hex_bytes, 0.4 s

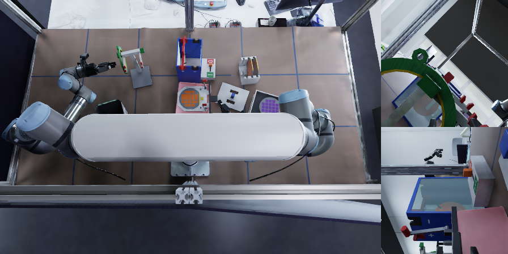R 181 1495 493, -56 0 83, 0 100 0, 36. L -497 1339 693, 97 1 23, 16 -71 -68, 42. Camera 1607, -1 98 21, 100 1 0

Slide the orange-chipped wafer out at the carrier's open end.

800800800800800800987870AED81A7D45AD88C840
